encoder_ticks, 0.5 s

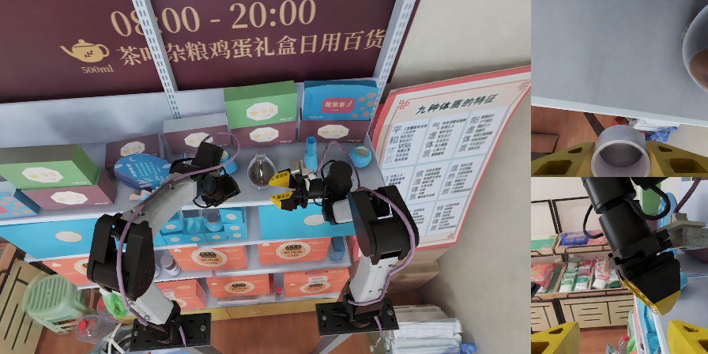R joints 6 101 35 73 -82 10, 303 -53 143, 3 100 2, 100 -3 -6, 48. L joints -22 95 69 -39 10 -43, 348 77 66, 32 -31 -90, 25 -88 40, 27. Camera -153 -19 867, 57 -2 -82, -7 -100 -3
2116,3195,2450,2875,1112,2166,48,1798,3126,2831,1601,2160,1563,27

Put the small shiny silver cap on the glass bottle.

2114,3191,2459,2898,1098,2173,48,1840,2983,2630,1907,2377,1398,0
